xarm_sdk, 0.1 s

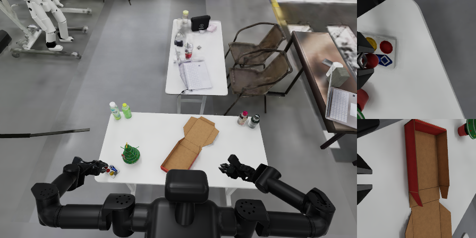R 343 -245 157, 41 58 -71, 82 -58 0, 15. L 339 505 84, 35 -22 -91, 85 -33 41, 23. Camera -103 28 1376, 55 1 -84, 3 -100 1
right.set_servo_cartesian([342.6, -244.7, 156.8, 179.9, -44.8, 54.8])
right.set_gripper_position(121)
left.set_servo_cartesian([339.3, 504.7, 84.4, 156.0, 4.2, 67.1])
left.set_gripper_position(182)

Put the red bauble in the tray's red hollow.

right.set_servo_cartesian([342.4, -244.6, 156.9, 179.9, -44.9, 54.8])
right.set_gripper_position(126)
left.set_servo_cartesian([335.7, 508.7, 83.4, 155.6, 4.1, 67.0])
left.set_gripper_position(89)
